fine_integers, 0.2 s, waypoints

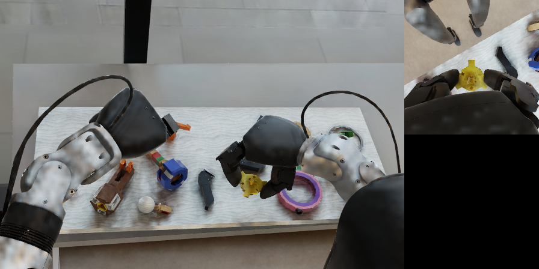R 293 -5 103, -26 12 -96, 46 89 -1, 34, tips -21 78 124, -20 120 117, -53 60 56. L 317 189 163, 41 16 -90, 45 -89 5, 94, tips 10 28 127, 11 139 131, 42 40 58. Camera -135 202 780, 61 -16 -78, -8 -99 14
29271,-510,10281,-6767,-27765,-886,3415,-2098,7819,12427,-1975,11973,11651,-5334,5990,5640,31701,18903,16329,-29238,-7057,-6837,9400,1013,2767,12656,1136,13932,13130,4234,4038,5842

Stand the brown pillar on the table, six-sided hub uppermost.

29368,-510,10679,-6740,-27752,-1099,0,-2098,7818,12427,-1980,11987,11654,-5334,5990,5639,31699,18900,16329,-29238,-7054,-6835,9400,1013,2767,12656,1136,13932,13130,4234,4038,5841
